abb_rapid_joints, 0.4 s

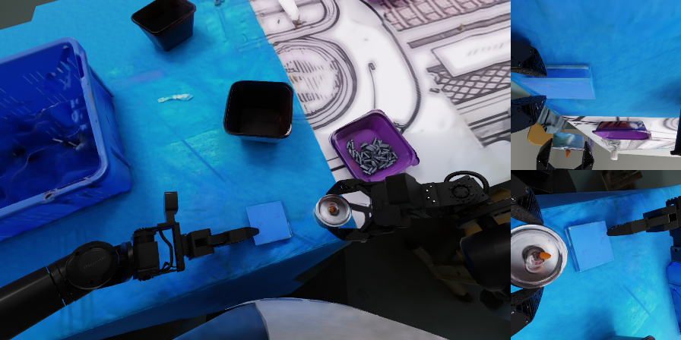R joints 20 -37 11 -126 14 19 69, 240 -96 83, 0 71 -71, 100 0 0, 76. L joints 22 60 -34 -110 103 22 -12, 185 84 35, 27 -84 -47, 13 -45 88, 24. Camera 145 40 649, 32 7 -94, 5 -100 -6
T_ROB_R: MoveAbsJ [20.3,-36.7,11.3,-126.0,14.1,19.1,69.5], vmax, fine, tool0;
T_ROB_R: g_MoveTo 75.7;
T_ROB_L: MoveAbsJ [21.7,60.2,-34.1,-110.5,102.9,21.8,-11.8], vmax, fine, tool0;
T_ROB_L: g_MoveTo 24.2;

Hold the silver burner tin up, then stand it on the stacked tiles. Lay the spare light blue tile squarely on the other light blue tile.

T_ROB_R: g_MoveTo 34.7;
T_ROB_L: MoveAbsJ [24.0,63.4,-33.1,-110.3,103.3,20.8,-14.9], vmax, fine, tool0;
T_ROB_L: g_MoveTo 25.3;
